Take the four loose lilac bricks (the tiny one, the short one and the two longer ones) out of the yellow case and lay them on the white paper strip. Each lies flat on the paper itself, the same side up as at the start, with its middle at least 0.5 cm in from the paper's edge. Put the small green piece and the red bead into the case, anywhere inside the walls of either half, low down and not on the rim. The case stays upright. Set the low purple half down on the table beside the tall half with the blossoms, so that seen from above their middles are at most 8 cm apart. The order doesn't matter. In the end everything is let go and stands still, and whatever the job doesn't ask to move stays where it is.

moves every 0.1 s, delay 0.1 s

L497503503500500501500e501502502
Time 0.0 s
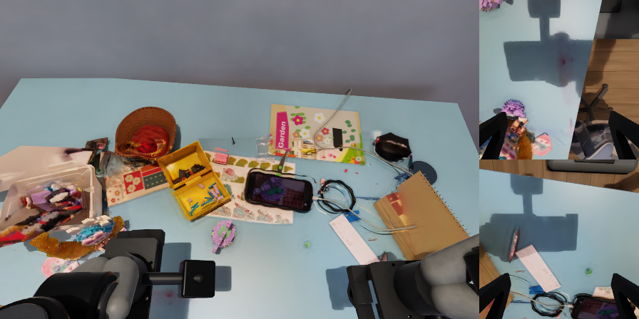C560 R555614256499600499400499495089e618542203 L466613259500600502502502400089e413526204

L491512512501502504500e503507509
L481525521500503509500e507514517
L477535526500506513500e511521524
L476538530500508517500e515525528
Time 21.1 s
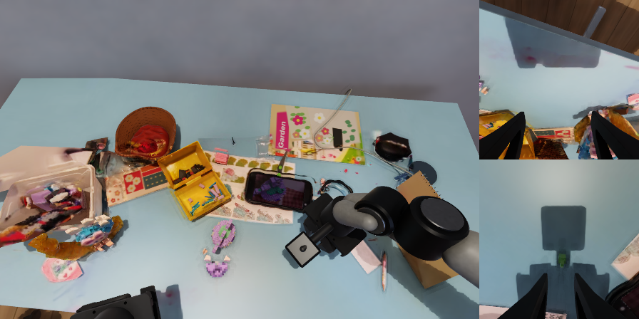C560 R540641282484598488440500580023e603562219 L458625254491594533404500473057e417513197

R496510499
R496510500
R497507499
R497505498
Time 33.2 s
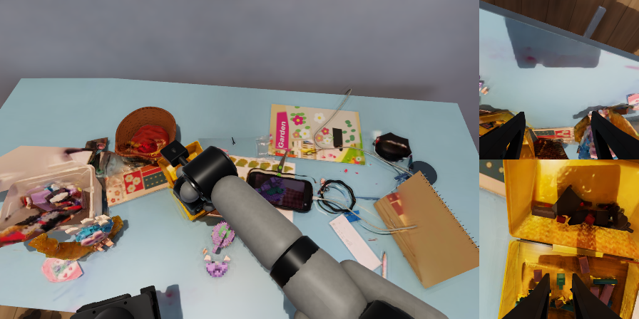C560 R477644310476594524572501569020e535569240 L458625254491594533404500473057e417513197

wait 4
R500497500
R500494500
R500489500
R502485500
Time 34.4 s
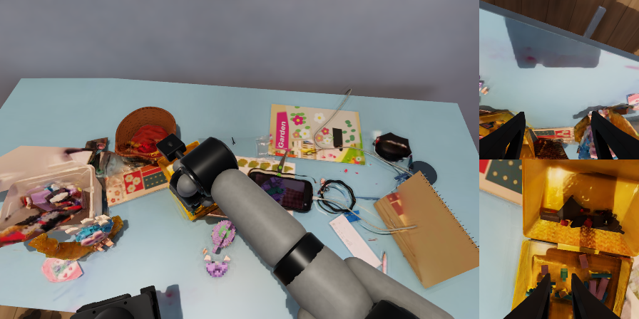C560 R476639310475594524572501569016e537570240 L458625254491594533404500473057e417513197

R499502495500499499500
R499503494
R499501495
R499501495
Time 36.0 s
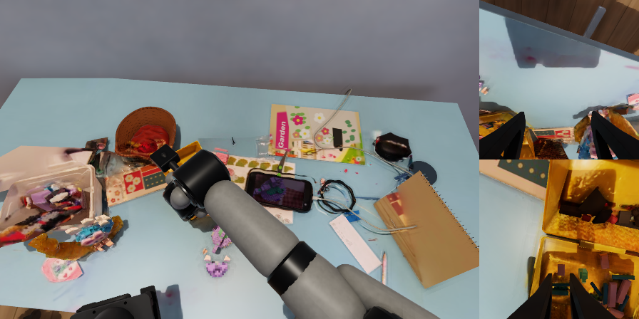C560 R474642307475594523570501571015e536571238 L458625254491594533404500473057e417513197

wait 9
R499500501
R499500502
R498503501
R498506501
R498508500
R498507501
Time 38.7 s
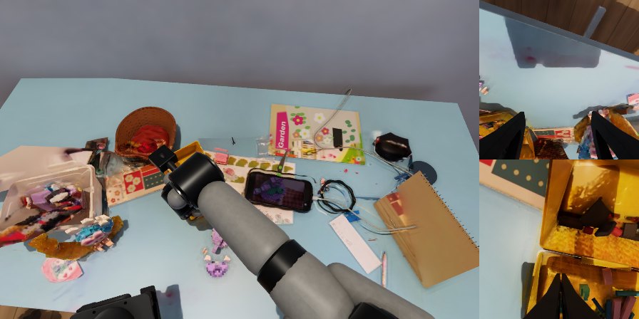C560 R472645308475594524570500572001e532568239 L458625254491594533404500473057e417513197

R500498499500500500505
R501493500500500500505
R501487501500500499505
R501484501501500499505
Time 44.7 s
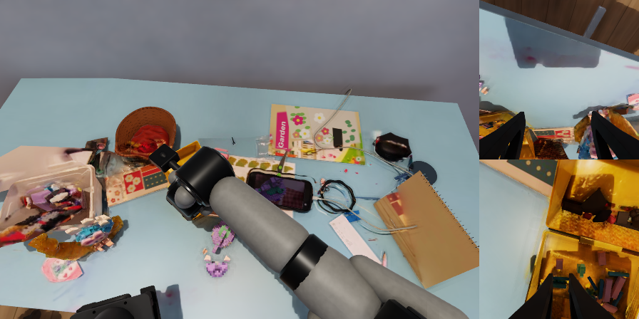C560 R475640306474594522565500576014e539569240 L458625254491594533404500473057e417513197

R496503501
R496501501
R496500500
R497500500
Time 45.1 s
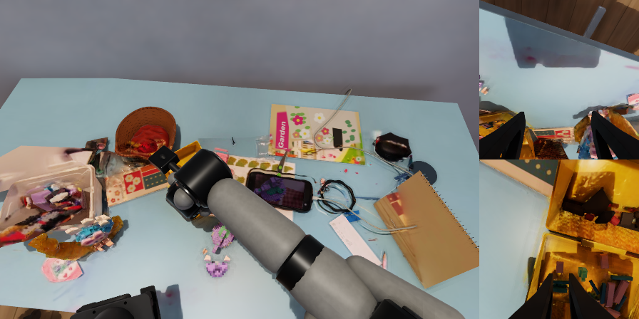C560 R474641306475594522565500576014e538568240 L458625254491594533404500473057e417513197

hold
hold
hold
R499501501
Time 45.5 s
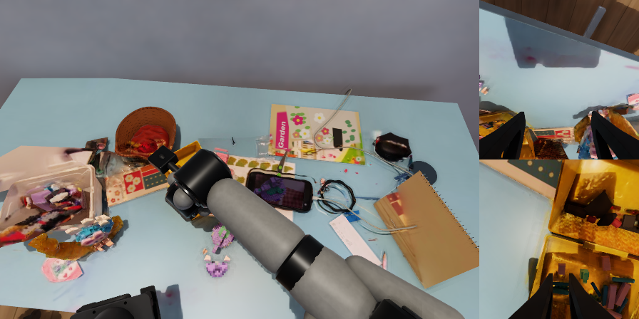C560 R474641306474594522565501576014e538568240 L458625254491594533404500473057e417513197

R499502502
R499502502
R499502502
R498502502
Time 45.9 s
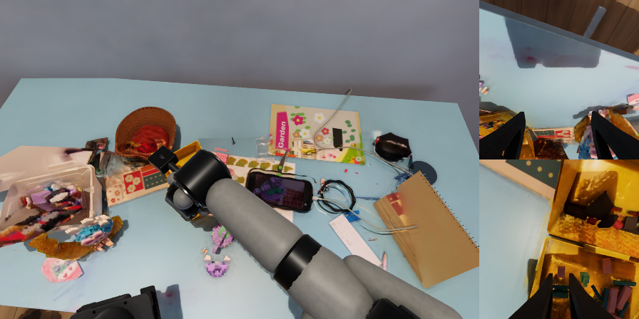C560 R473642306474594522565501576014e537568240 L458625254491594533404500473057e417513197

R499503502
R498503502
R498504501
R499502501
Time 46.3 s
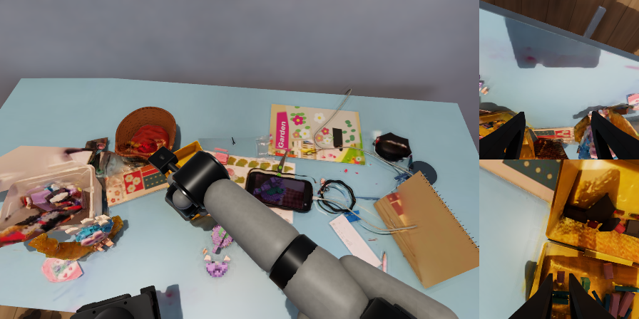C560 R473644307474594522565501576014e535567240 L458625254491594533404500473057e417513197

R499502501
R499503501
R499503501
R498502501
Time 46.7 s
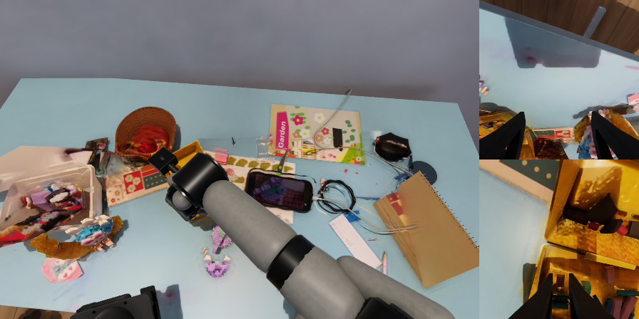C560 R473645307474594522565501576014e534566240 L458625254491594533404500473057e417513197

R498502501
R499501501
hold
hold
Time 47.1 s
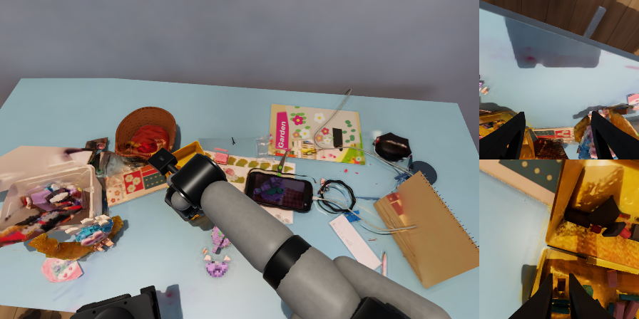C560 R472646308474594522565501576014e533565240 L458625254491594533404500473057e417513197

hold
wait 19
R500500500500500500492
R500500500500500500492
hold
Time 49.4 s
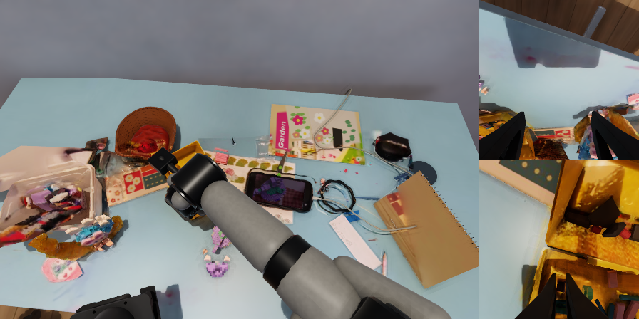C560 R472646308473594522565501576007e533565240 L458625254491594533404500473057e417513197

hold
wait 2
R499500500500500500506
hold
hold
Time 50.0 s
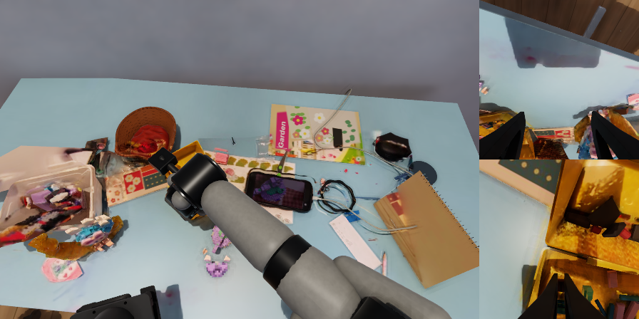C560 R472646308473594522565501576006e533565240 L458625254491594533404500473057e417513197

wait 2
R500496500
R500492500
R500487500
R501484501
R502484501
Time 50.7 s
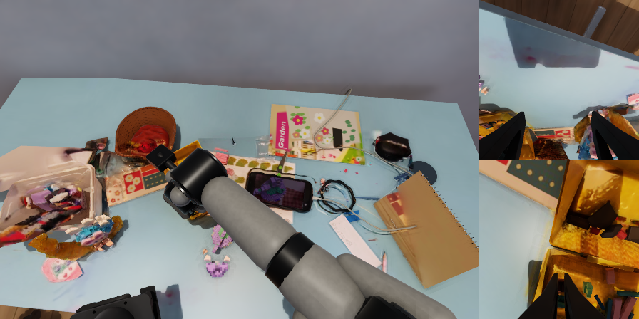C560 R472642308472594521565502576005e534566241 L458625254491594533404500473057e417513197

R502485502
R502487501
R502486501
R502485501
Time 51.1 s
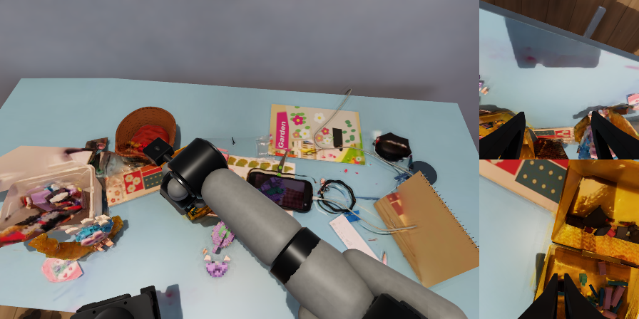C560 R472637308472594521565502576005e536566241 L458625254491594533404500473057e417513197

R502484501
R502484501
R502486501
R502492501
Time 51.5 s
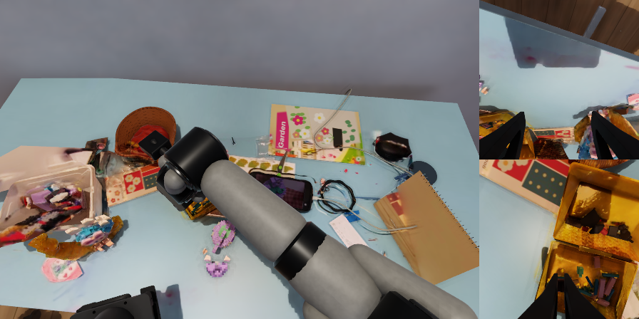C560 R472631308472594521565502576005e537565242 L458625254491594533404500473057e417513197

R502497501
R502499500
R502499500
R501498500
hold
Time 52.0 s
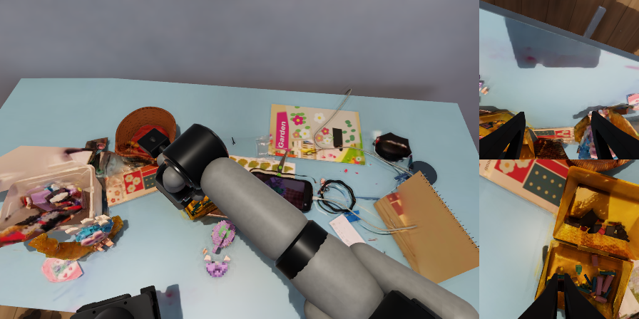C560 R472630308473594521565502576005e538565242 L458625254491594533404500473057e417513197

hold
hold
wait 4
R502501501501499499500e502500500
R507501504503498499500e508499501
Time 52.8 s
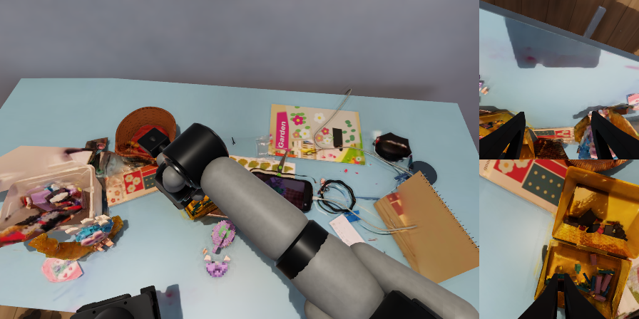C560 R472629308473594522565501576005e538565242 L458625254491594533404500473058e417513197

R513502507505497499500e517497503
R522503511507496499500e526495504
R532505511508494498500e534493504
R541508508507494497500e541489503
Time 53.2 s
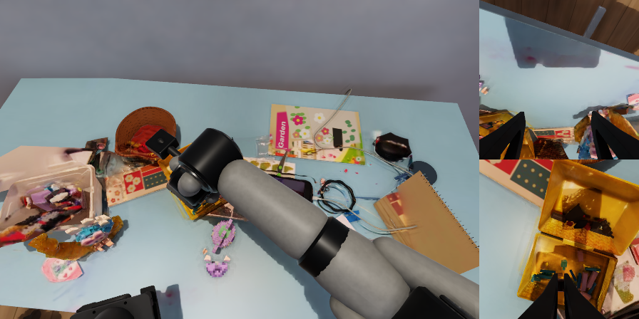C560 R478630310473592527560495580005e546563243 L458625254491594533404500473058e417513197

R551511504506495497500e546484501
R560511499504496497500e550478498
R570512493502499497500e553473495
R578510488500502498500e553469490
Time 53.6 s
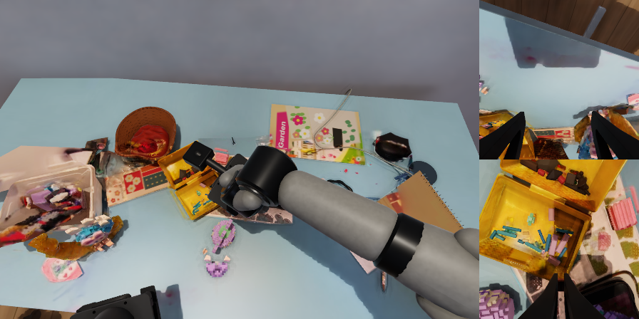C560 R497635309473591530553489584005e564556243 L458625254491594533404500473058e417513197

R583508481498505498500e552465485
R587505477496509499500e549463480
R584500473496512500500e545462476
R580496472497514501500e540463472
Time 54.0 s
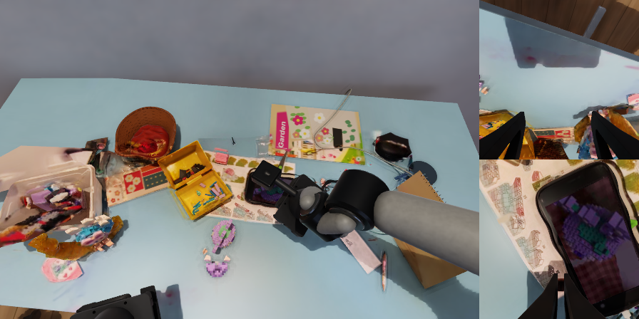C560 R529640298476593527560493580005e584543237 L458625254491594533404500473058e417513197

R571493471497515502500e534466471
R562491474498516503500e527470472
R549491478499515503500e521476475
R535492483499511502500e514483481
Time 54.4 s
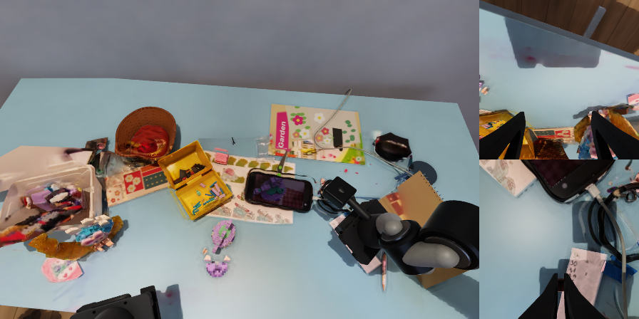C560 R556638286479594526576499565005e598531226 L458625254491594533404500473058e417513197

R519495491500506501500e508490489
R506497498e503496496
hold
R498500501
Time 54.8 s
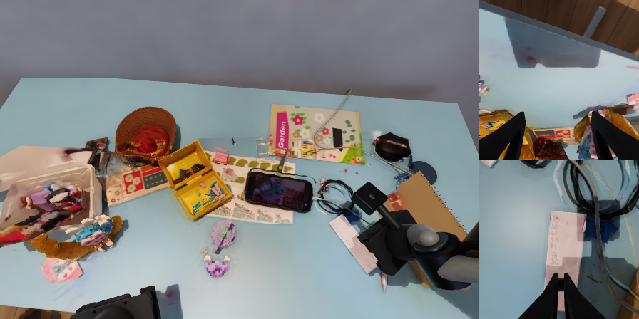C560 R564636282480594527581500559005e601527222 L458625254491594533404500473058e417513197

hold
hold
hold
hold
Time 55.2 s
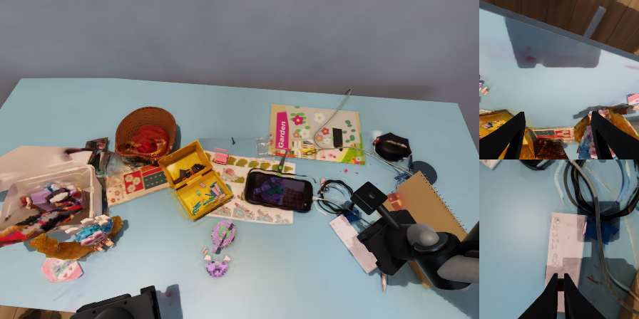C560 R563636283480594528581500559005e601527222 L458625254491594533404500473058e417513197

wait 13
R499502501
R498504502
R499506503500501500500
R500506502
R501506502
R501503503
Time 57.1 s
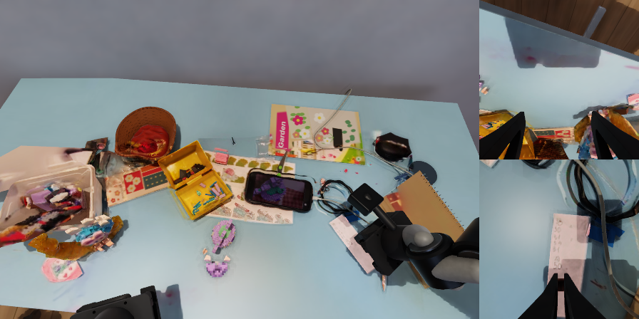C560 R563638283480594527581500559005e600528223 L458625254491594533404500473058e417513197

R501503502
R501504502
R501505502
R501505502
